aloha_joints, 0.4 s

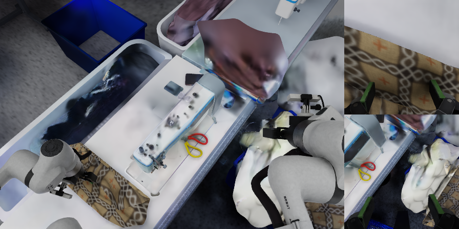R joints -4 -63 -8 -160 -2 127 -5, 351 -343 409, 51 1 -86, -3 -100 -2, 86. L joints -60 -74 100 -156 91 108 163, 326 395 29, -3 0 -100, 27 96 -1, 86. Camera -1 13 1161, 49 -1 -87, -3 -100 0
[-1.046, -1.283, 1.737, -2.728, 1.583, 1.878, 2.840, 1.00, -0.069, -1.108, -0.135, -2.799, -0.042, 2.222, -0.082, 1.00]

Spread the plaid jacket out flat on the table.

[-1.065, -1.291, 1.780, -2.720, 1.643, 1.907, 2.812, 1.00, -0.069, -1.108, -0.135, -2.799, -0.042, 2.222, -0.082, 1.00]
